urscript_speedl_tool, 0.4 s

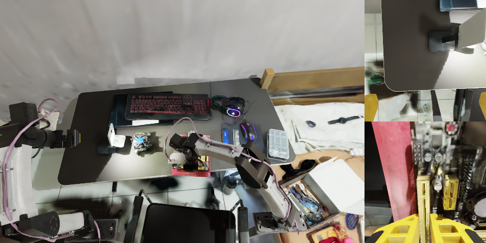R 14 947 369, -4 100 -3, 7 3 100, 9. L -473 665 376, -4 89 45, 100 1 6, 94. Camera 972, -2 83 56, 100 3 0

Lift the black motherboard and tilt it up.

speedl(in_tool([0.001, -0.001, -0.004, 0.01, 0.01, 0.00]), a=5) # right
rq_move(255) # right
speedl(in_tool([0.000, 0.000, 0.000, 0.00, 0.00, 0.00]), a=5) # left
rq_move(0) # left
